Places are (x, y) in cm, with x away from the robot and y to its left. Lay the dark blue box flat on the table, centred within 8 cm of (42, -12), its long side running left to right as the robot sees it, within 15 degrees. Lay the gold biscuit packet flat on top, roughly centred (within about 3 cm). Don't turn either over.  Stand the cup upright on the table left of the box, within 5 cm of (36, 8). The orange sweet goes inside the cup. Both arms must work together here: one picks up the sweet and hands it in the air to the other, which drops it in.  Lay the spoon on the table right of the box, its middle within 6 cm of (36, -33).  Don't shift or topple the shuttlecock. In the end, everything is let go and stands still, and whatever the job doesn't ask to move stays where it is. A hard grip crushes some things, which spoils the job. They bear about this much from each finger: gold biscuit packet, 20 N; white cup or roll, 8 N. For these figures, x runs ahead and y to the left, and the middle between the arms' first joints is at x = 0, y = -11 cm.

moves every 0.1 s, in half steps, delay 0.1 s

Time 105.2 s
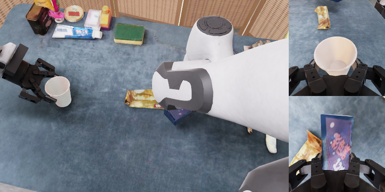C563 R530685338500600497558498418045e541547250 L430688348578560482480496402065e417558291

R442500474506552499490 L555500455510496500500
R442500474506552499490 L555500455510494500500
R442500474506552501490 L553498455510494500500
R440500475508552500490 L553498455510494500500
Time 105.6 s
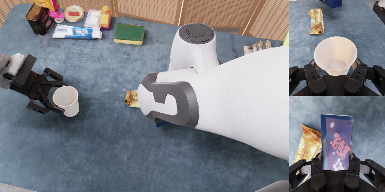C563 R522685333500600497536497407045e539546248 L437688340578559482480497402065e418555286

R440498475508552500490 L551498456510496500500
R438498475506552501490 L551498458509496502500
R438506475506552501490 L549506460509496502500
R438514475506552501490 L546512465509496502500
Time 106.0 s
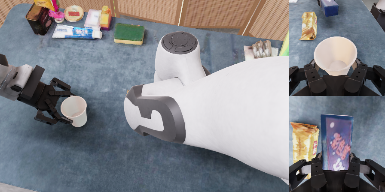C563 R512685327500600498506498400045e537545245 L445688330579559482480497402065e420551280

R448536481506542501490 L536524475511496502500
R457552488506534501490 L526534487509496502500
R473550497504522501490 L514530499508496500500
R483556507504512499490 L508528509508496500500
